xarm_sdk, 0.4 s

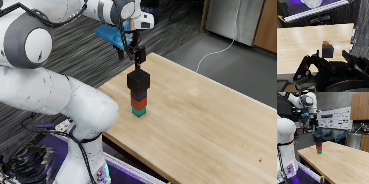R 314 19 284, 0 0 -100, 28 96 0, 88. Camera -515 -486 969, 67 37 -64, 49 -87 0
arm.set_servo_cartesian([314.2, 19.3, 284.2, -180.0, 0.0, 163.8])
arm.set_gripper_position(846)

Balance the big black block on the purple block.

finish()
